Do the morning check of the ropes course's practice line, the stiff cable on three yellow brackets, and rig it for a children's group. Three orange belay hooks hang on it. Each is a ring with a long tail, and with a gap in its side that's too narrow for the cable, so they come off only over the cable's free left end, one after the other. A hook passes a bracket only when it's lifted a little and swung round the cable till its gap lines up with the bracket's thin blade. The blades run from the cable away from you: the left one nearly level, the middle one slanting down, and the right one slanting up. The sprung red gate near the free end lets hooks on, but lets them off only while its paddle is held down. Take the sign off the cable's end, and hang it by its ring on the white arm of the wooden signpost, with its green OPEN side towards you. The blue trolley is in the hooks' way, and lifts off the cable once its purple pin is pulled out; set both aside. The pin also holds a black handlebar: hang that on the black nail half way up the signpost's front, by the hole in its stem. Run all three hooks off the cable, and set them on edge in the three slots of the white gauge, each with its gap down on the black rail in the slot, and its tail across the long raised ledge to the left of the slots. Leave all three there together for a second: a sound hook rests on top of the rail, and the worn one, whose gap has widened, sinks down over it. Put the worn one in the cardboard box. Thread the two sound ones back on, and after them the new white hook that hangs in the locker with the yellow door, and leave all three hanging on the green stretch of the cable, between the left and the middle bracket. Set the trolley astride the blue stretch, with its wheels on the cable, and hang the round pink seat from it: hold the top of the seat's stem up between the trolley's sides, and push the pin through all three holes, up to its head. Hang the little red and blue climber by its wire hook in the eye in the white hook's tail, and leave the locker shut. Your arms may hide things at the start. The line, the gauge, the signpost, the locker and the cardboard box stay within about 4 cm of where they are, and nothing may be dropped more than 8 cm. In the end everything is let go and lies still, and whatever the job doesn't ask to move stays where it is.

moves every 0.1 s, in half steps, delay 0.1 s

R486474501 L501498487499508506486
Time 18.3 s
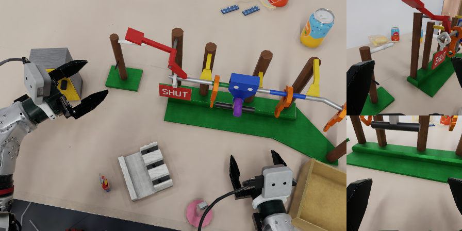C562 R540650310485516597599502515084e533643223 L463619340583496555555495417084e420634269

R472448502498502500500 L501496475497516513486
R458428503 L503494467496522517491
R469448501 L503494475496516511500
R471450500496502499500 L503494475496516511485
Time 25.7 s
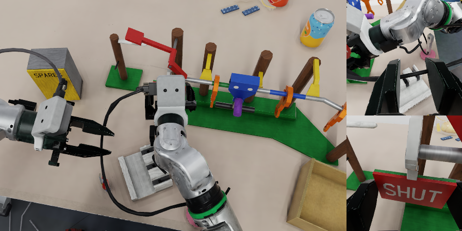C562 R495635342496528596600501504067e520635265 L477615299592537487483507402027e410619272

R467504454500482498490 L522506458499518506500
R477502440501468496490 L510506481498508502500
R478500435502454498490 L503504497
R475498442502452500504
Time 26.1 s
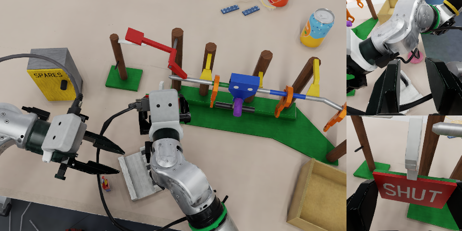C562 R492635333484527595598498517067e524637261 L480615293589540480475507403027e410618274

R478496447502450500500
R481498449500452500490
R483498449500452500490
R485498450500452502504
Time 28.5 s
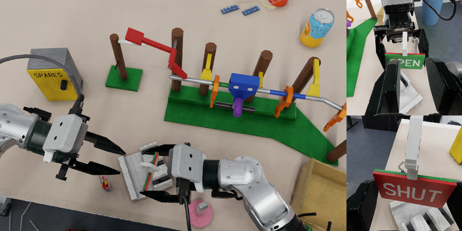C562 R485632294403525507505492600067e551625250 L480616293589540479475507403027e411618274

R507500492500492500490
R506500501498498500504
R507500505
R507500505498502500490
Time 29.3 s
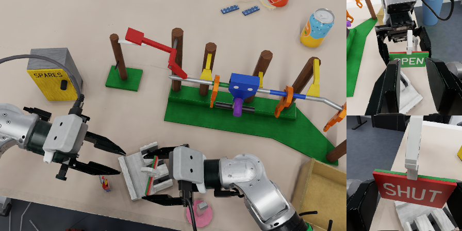C562 R486632293403526502500492600067e551624251 L480616293589540479475507403027e411618274

hold
R500498500500500502504
hold
R500500500500500500490
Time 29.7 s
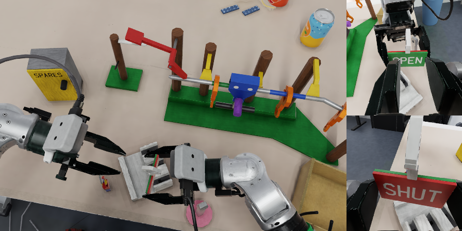C562 R486632294403525503501492600067e551624251 L480616293589540479475507403027e411618274

hold
R500502500500500500504 L508504498497500486500
L514508499494502471500
R500500500500500500490 L520508500495504458500
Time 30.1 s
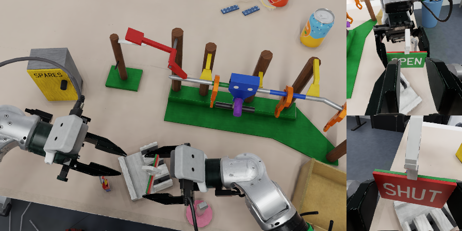C562 R486632294403525503501492600067e551624251 L482617293593528477475505403027e413623272

L521508502499504457500
R500500500500500500504 L522508499497504458500
L520508498498504462500
R500500500500500500490 L514506497500504473500
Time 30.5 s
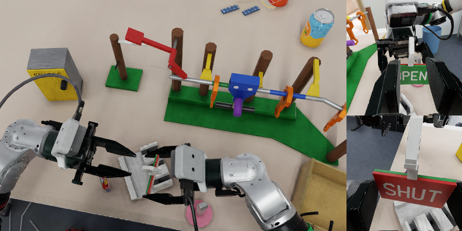C562 R486632294403525503501492600067e551624251 L485618293597504477477507403027e416632268

L513504493501504485500
R500500500500500500504 L514502491503504493500
L518502490501504496500
R500500500500500500490 L519502492501502496500
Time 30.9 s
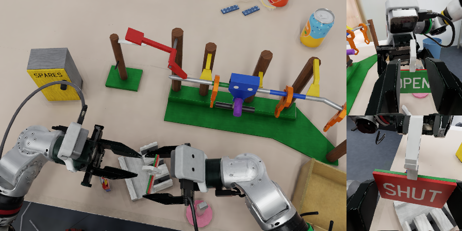C562 R486632294403525503501492600067e551624251 L487618293597497476476508403027e420636266

L517500492501502496500
L511498494
R500500500500500500504 L507496492
L503496495
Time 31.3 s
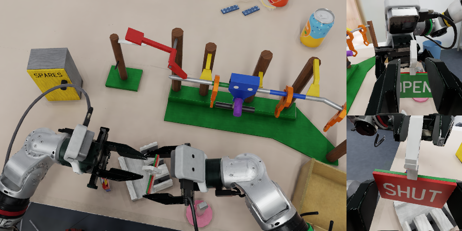C562 R486632294403525503501492600067e551624251 L489619293597495476476508403027e421637266

R500500500500500500490 L503496493
L503496493
R500500500500500500504 L503496493
L503496495
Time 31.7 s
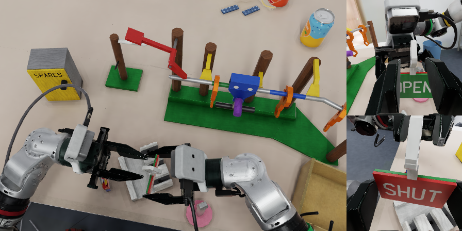C562 R486632294403525503501492600067e551624251 L489619292597495476476508403027e421637266

R500500500500500500490 L503498495
hold
R500500500500500500504
hold
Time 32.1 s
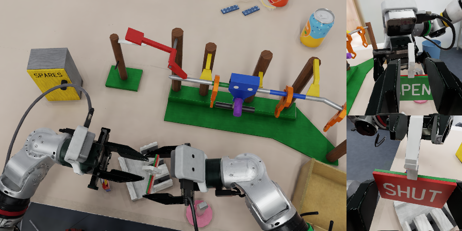C562 R486632294403525503501492600067e551624251 L489618292597496474475509404027e421637266

R500500500500500500490
L500500502500500500473
R500500500500500500504 L500500502500500500473
L500500502500500500486
